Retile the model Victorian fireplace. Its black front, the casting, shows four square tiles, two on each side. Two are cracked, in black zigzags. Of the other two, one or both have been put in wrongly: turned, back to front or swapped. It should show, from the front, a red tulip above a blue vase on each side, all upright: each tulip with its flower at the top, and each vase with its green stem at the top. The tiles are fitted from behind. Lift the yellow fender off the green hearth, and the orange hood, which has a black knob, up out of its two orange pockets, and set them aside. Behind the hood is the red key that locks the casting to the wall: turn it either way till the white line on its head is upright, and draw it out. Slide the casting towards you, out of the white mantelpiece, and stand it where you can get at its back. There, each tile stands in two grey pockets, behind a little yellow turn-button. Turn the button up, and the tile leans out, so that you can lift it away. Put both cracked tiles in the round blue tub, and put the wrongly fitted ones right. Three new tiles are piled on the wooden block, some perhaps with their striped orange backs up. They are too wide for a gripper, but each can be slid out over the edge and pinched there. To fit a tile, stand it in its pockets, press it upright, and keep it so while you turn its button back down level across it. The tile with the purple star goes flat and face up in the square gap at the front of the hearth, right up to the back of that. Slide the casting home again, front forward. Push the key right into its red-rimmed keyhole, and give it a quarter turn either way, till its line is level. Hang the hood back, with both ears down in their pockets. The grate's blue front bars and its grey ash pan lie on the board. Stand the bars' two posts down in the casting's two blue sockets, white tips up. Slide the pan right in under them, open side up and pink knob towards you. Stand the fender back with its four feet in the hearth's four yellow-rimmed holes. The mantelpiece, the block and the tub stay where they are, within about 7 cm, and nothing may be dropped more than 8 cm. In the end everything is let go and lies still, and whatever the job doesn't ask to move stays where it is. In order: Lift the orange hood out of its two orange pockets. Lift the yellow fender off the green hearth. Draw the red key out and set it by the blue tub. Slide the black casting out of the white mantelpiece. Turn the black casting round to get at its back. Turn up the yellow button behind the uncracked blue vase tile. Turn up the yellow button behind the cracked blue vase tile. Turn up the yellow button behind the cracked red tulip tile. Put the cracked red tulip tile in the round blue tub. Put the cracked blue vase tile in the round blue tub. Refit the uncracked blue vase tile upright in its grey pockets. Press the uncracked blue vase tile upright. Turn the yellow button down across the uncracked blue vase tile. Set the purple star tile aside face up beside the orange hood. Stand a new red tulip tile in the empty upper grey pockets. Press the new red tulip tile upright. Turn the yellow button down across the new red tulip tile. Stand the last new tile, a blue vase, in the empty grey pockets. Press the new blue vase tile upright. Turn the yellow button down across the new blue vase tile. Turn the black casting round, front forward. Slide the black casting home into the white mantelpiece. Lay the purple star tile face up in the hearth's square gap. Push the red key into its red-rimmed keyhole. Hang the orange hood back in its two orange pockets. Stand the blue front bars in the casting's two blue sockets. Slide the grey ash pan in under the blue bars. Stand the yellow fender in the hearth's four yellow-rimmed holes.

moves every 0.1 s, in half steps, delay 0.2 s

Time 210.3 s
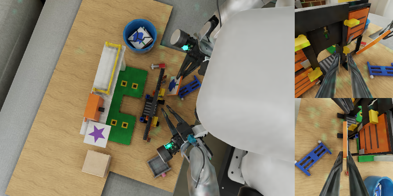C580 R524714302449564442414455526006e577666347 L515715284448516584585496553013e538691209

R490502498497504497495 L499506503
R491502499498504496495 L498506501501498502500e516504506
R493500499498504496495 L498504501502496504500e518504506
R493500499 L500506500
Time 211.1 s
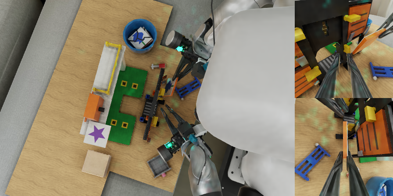C580 R522715302449565443414461532006e575668346 L514717285446512583583498555013e541692211

R493502499499502498495 L498504501501498502500
R493502499 L498504501
R492502501 L498504501502498504500
R494502500497502499495 L496506502
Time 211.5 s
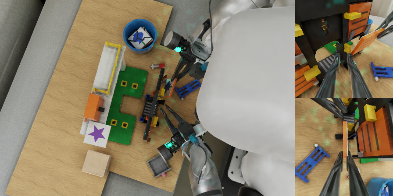C580 R521716301450565443413462533006e575668345 L514718285445511583583499556013e541693213

R494502500 L498504501
R496500500
hold
hold
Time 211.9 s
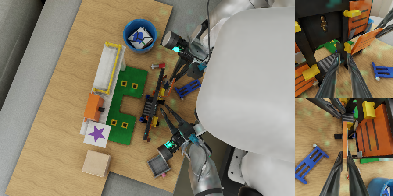C580 R520717302450565443413463534006e574669345 L514719285444509582583500556013e542693213

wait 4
R494502502 L500500500501498502486
R488504503 L500500500501498502487
R491504499
R496502495
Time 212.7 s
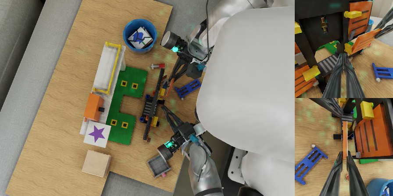C580 R519717302450565443413463534006e573669345 L514719285443509582582500557002e542693214

R496504500500490500495
R493504503502480499495
R493504505503484501495
R497506503500494500495
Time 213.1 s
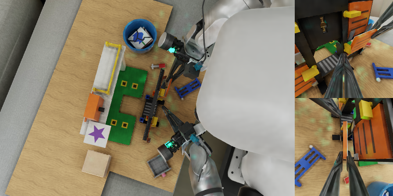C580 R518718301453565440412463529006e572670344 L514719285443509582582500557000e542693214

R499510503
R500510500
R501508502
R501508502
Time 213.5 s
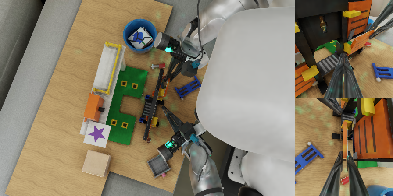C580 R517719302456565438410463525006e570670344 L514719285443509582582500557000e542693214

R501508502
R500508500
R500508500
R502508499499500498495
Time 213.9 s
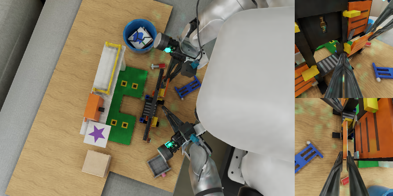C580 R516720302456565438410463525006e570671343 L514719285443509582582500557000e542693214

R503508501
R501508502
R500508500
R502508499501500497495
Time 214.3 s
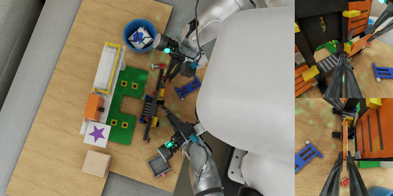C580 R516721302456565438410464525006e569672343 L514719285443509582582500557000e542693214

R503508501
R501508502 Le512502502
R502506499 Le512502502
R502504499
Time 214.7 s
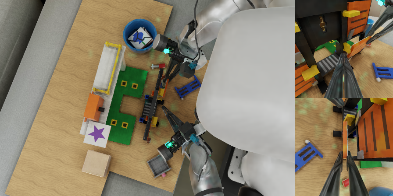C580 R516722302457566438410464525006e569672343 L514719285443508582582500557000e542693214

hold
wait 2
R503502501499500498514
R503500501499500498507
hold
